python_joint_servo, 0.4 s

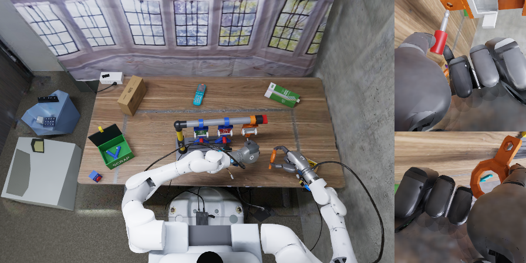R joints -104 -48 28 -103 -5 31 12, 395 -340 145, 25 68 -69, -94 33 -2, 68, tips -62 -120 240, -62 -205 240, -21 -141 139, -5 -146 136, 10 -155 126. L joints 18 25 66 -116 99 -30 -22, 437 -209 181, 76 -15 -63, 2 -97 25, 15, tips -42 151 224, -44 176 225, -19 148 133, 3 148 132, 18 157 122. Camera -38 34 1387, 43 1 -90, -1 -100 -2
right.servo_j([-1.812, -0.844, 0.485, -1.795, -0.091, 0.548, 0.206])
right.gripper.move(0.068)
right.move_thumb(-0.062, -0.120, 0.240)
right.move_index(-0.062, -0.205, 0.240)
right.move_middle(-0.021, -0.141, 0.139)
right.move_ring(-0.005, -0.146, 0.136)
right.move_little(0.010, -0.155, 0.126)
left.servo_j([0.313, 0.436, 1.154, -2.033, 1.724, -0.526, -0.389])
left.gripper.move(0.015)
left.move_thumb(-0.042, 0.151, 0.224)
left.move_index(-0.044, 0.176, 0.225)
left.move_middle(-0.019, 0.148, 0.133)
left.move_ring(0.003, 0.148, 0.132)
left.move_little(0.018, 0.157, 0.122)

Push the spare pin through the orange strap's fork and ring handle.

right.servo_j([-1.788, -0.784, 0.422, -1.824, 0.135, 0.410, 0.246])
right.gripper.move(0.025)
right.move_index(-0.062, -0.204, 0.240)
left.servo_j([0.313, 0.436, 1.155, -2.032, 1.724, -0.525, -0.388])
left.gripper.move(0.000)
